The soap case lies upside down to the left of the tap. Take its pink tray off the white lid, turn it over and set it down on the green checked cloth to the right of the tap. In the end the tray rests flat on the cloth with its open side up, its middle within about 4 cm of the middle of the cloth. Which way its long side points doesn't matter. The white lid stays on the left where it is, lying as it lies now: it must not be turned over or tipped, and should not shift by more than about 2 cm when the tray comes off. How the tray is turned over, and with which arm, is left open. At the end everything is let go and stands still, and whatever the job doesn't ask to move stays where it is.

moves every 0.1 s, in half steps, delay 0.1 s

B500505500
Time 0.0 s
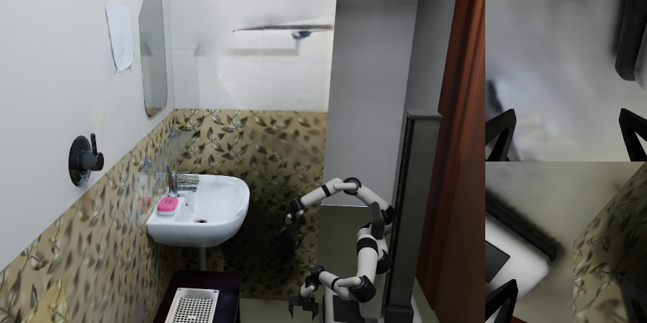C520 R564799741505600499446504584089e634710735 L571845656498600500599501486089e616757594

R499498508 B500510500
R499498508 B500515500
R499498504 B500518500
R499498504 B500519500
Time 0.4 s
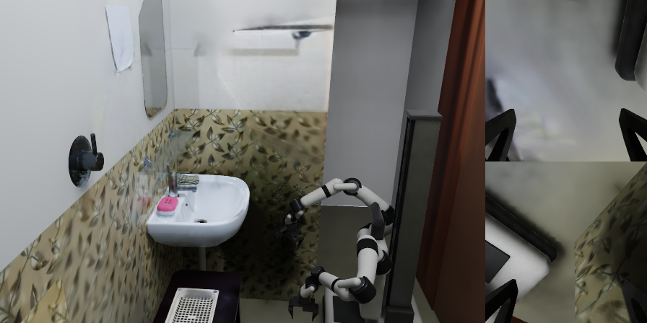C520 R564799739505600499446504584089e634710733 L570845654498600500599501486089e616757593

R499498504 B500519500
B500519500
B501519500
B501519500
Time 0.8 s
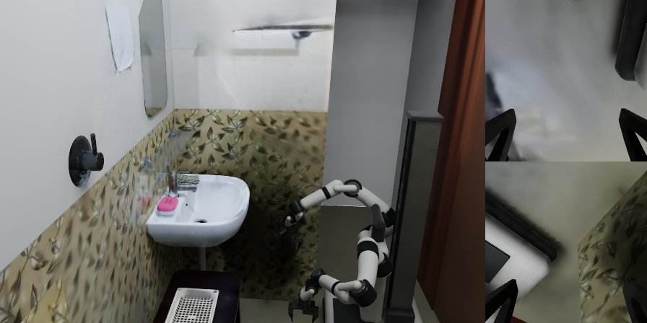C520 R563799734505600499446504584089e633710728 L570845649498600500599501486089e615757588

B501519500
B501519500
B501519500
B501519500
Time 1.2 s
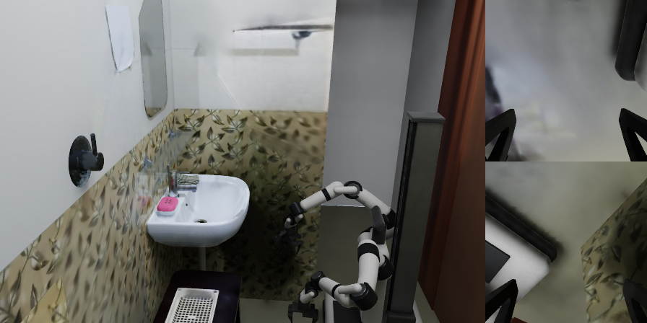C520 R562799729505600499446504584089e633710723 L569845644498600500599501486089e615757583

B501519500
B501518500
B501518500
B501518500
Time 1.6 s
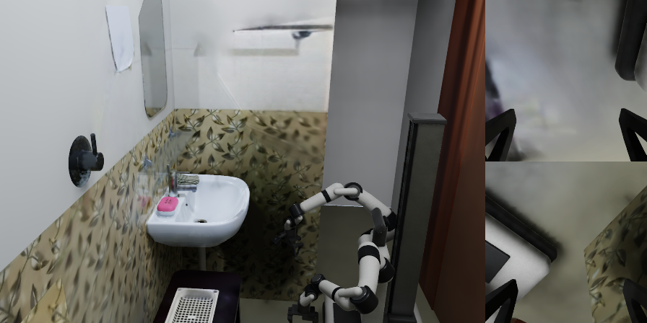C520 R562799724505600499446504584089e632710719 L568845639498600500599501486089e614757578

B501519500
B501519500
B501519500
B501519500
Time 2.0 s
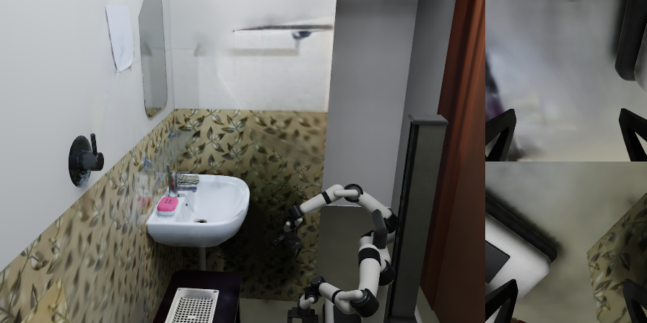C520 R561799720505600499446504584089e631710714 L567845635498600500599501486089e613757574

B501519500
B501519500
B501519500
B501519500
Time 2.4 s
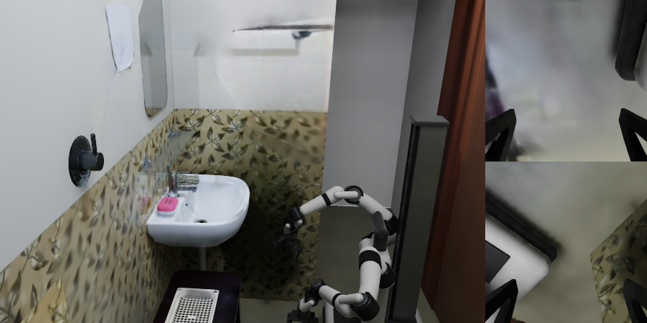C520 R560799715505600499446504584089e630710709 L566845630498600500599501486089e612757569

B501519500
B501519500
B501519500
B501519500
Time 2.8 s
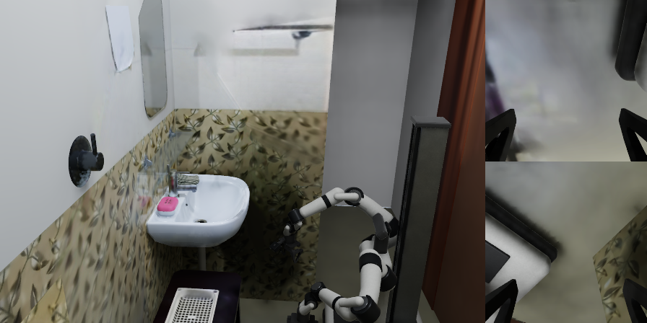C520 R559799710505600499446504584089e630710704 L566845625498600500599501486089e611757564

B501519500
B501519500
B502519500
B502519500
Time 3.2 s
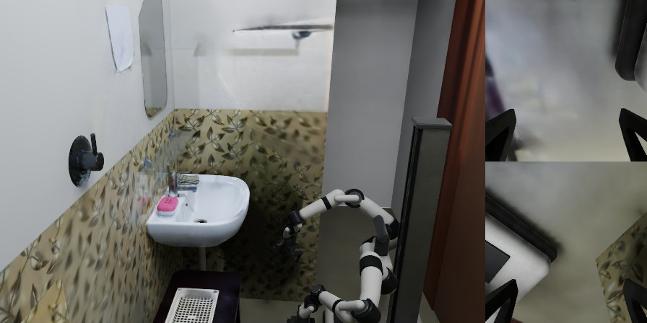C520 R559799705505600499446504584089e629710700 L565845620498600500599501486089e611757559

B502519500
B501519500
B501519500
B501519500
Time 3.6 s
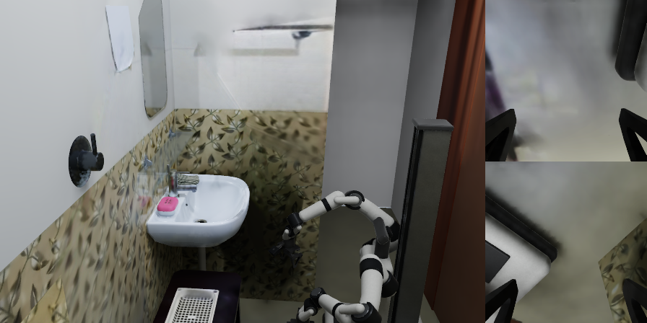C520 R558799700505600499446504584089e628710695 L564845616498600500599501486089e610757555

B501514500
B501509500
hold
hold
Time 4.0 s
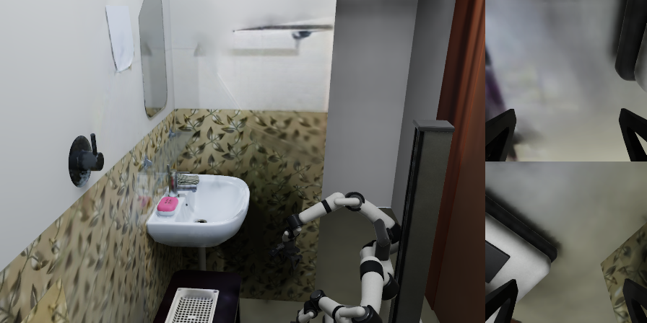C520 R557799697505600499446504584089e627710691 L563845612498600500599501486089e609757551

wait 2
R497502505499500504500 L489472498
R495502507497502509500 L479442495502498500500
R493502507495502509500 L473428494504496499500
R495502509493504509500e510504551 L475432496
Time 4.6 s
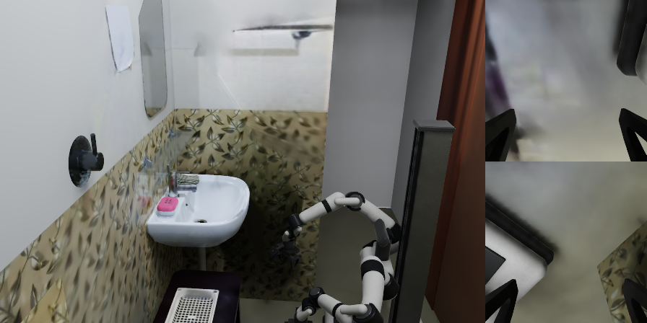C520 R556799698501600499445502584089e628710693 L560838611498600500599502487089e610754551

R493502509494504511500e512506561 L479438495504498497500e513452508
R498506514493504509500 L471434494506496499500e514450510
R502506516497504505500 L475452494
R497504509495502507500 L475452496
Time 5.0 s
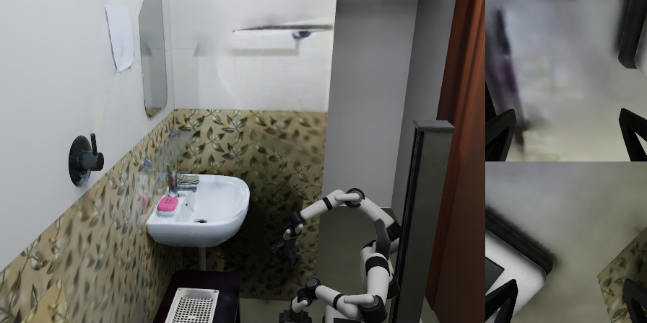C520 R554799699494600495447501585089e630710701 L554826610497600503599503489089e613746551

R495504507495502509500e511508543 L475448494503496495500
R496502511494504511500e514510552 L462434492504494497500
R500504510495504505500 L475454496
R500504510497502507500 L479460497504498497500
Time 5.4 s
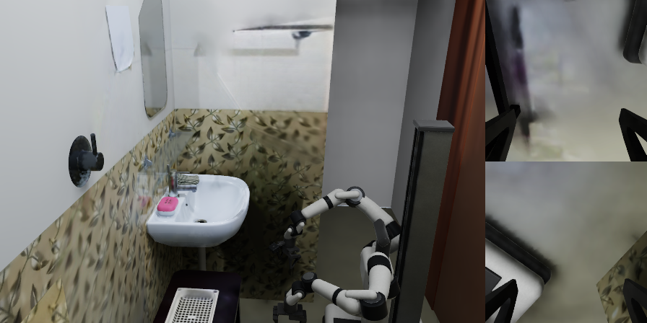C520 R553799700488599492448501585089e632712707 L548816608497600504600503492089e614742552

R497504509495502509500 L475452498505498495500e500480510
R498502510494504511500e518508536 L463438494506496497500e498478510
R498502510495504509500e511510533 L476452500
R499504504493502507500 L478456503506500497500
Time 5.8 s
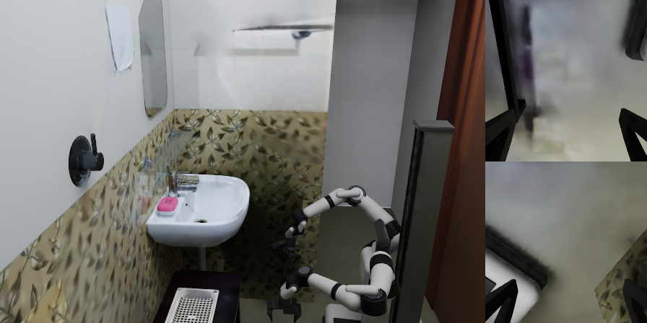C520 R553800703482598490449499586089e634712711 L542806606498600506600503495089e613739554

R495502507495502509500 L474452500505498495500
R494502511496504511500 L461436494506496499500
R497502507495502509500 L476456500
R499502504495502509500e514508526 L478460499
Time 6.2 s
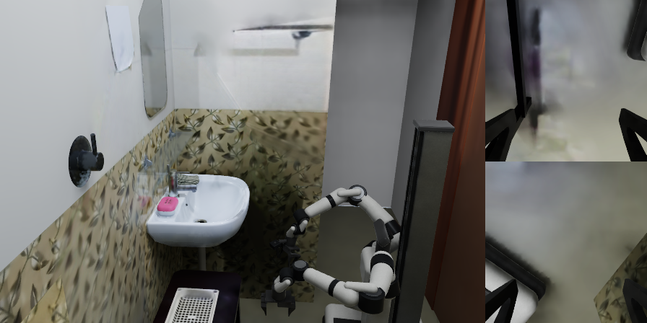C520 R552800703476596488450498586089e637713715 L536796605498600509600502497089e612738555

R497502507494504511500e517510530 L472450500503500495500
R496502511492504511500 L461434496506496499500
R497500509495502509500 L471452496
R497502507497502509500 L475458496e493480519
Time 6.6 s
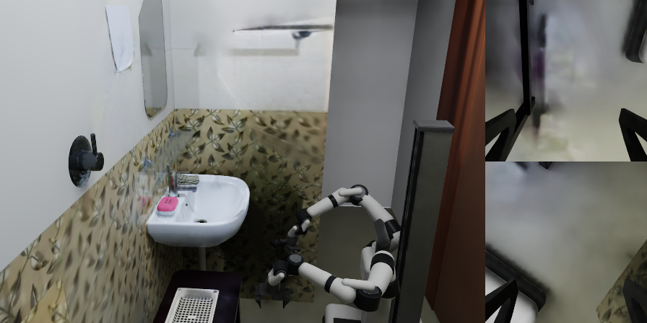C520 R551800705469594484452499588089e640715719 L530787605500599513600501499089e609737557

R497502507496502511500 L471448494502500498500e488476526
R498502510494504513500 L465430495504498499500
R500502512495504509500 L477444506
R497502509495504509500e516512524 L480454503502500500500
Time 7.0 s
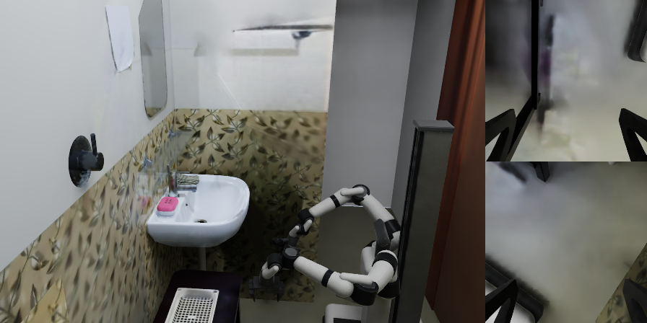C520 R550800705462591482453498588089e643716721 L524777603500599515600500500089e607733561

R495502507494502513500e518516527 L475446496e489476532
R498504510492504513500 L468432491502496500500e491462544
R500500510495504509500 L482444503
R497500509496502511500 L490442512
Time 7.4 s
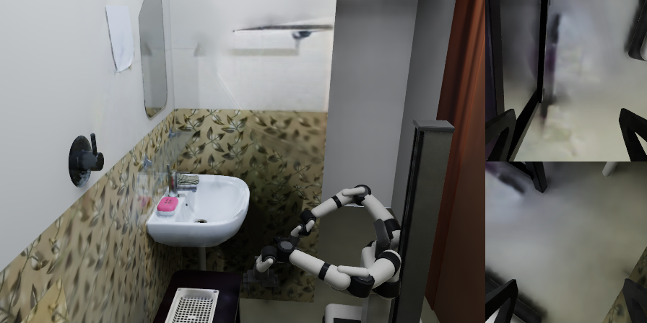C520 R550800707455587479454498589089e646718725 L518767601499599515600500503089e604729568

R497500507494502513500 L489438510
R500504512492506513500 L485422504504500499500
R500504510495504509500 L488430516505502503500
R500498510495504509500 L496428523501504506500
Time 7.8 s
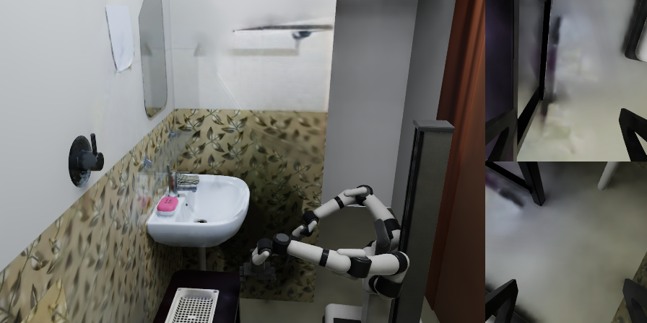C520 R549800708447582477456497590089e649719728 L515757599501599517600499504089e605720581

R497490509494504513500e516500524 L499430520
R498488512492504515500e513488530 L496416515499502506500
R504492512493504507500 L499434518502504498500
R501486506 L502458510e493450519
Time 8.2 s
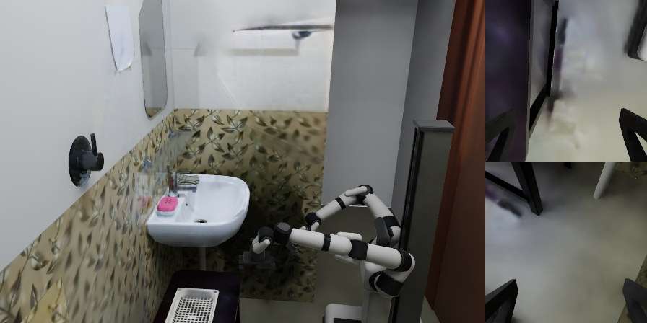C520 R548800710440576475458497591089e651719731 L514746601498599517600502503089e605712594

R499448504496502511500 L503436504500500500500e501444518
R499452504496502511500 L501442506500502498500
R500434510492504515500 L504416510503502504500
R501452508495504509500 L503434506501502496500
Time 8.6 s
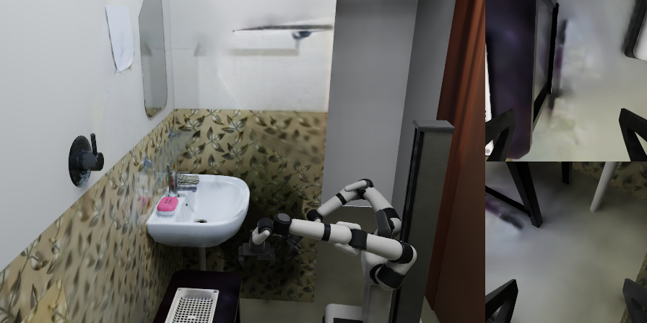C520 R547793710435571473459497591089e652712733 L514738601498599516600501503089e605703597

R500424512494504511500 L505422503502500502500
R501444506495502507500e510454515 L503444504501502494500
R499418508494504513500e525452514 L503430506502500500500
R503444504495504507500 L501444506501502496500
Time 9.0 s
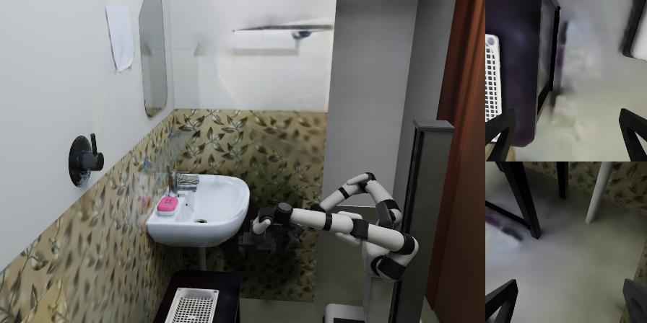C520 R548783712430566472461497592089e654704735 L514727601498599516600502503089e605693597

R498416512496504511500 L503430506502502500500
R499438506497502509500 L503444506501502496500
R498418510494504513500 L503430504502500500500
R501440504495502507500 L503446504501502496500
